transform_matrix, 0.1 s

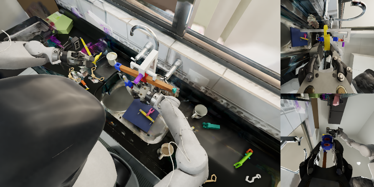R 447 137 186, -10 99 -1, -99 -10 -9, 35. L 395 332 296, 64 -72 -27, 9 -27 96, 17. Camera 149 -174 931, 35 28 -89, 62 -78 0
right matrix: 0.086 -0.991 -0.104 0.447 0.003 -0.105 0.995 0.137 -0.996 -0.086 -0.006 0.186; gripper: 0.035
left matrix: 0.765 0.094 0.637 0.395 0.635 -0.273 -0.723 0.332 0.106 0.957 -0.269 0.296; gripper: 0.017

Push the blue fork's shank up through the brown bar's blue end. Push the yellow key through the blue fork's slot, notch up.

right matrix: 0.006 -0.996 -0.092 0.450 0.076 -0.092 0.993 0.170 -0.997 -0.013 0.076 0.202; gripper: 0.024
left matrix: 0.774 0.068 0.630 0.399 0.630 -0.185 -0.754 0.299 0.065 0.980 -0.186 0.313; gripper: 0.000
